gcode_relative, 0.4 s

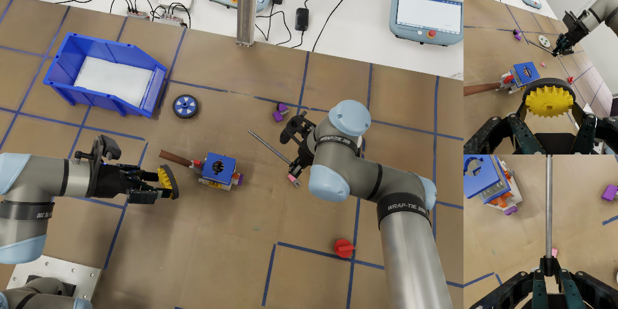R 525 -252 132, -8 14 -99, 89 -44 -14, 19. L 370 71 258, 23 -76 -61, -49 -63 60, 78. Camera 256 -122 972, 30 7 -95, 22 -98 0

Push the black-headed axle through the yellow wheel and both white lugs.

T1 G91 G1 X-5.3 Y62.3 Z27.3 A4.5 B-3.7 C26.9 S0.3
T2 G91 G1 X0.0 Y0.0 Z0.0 A0.0 B0.0 C0.0 S52.6
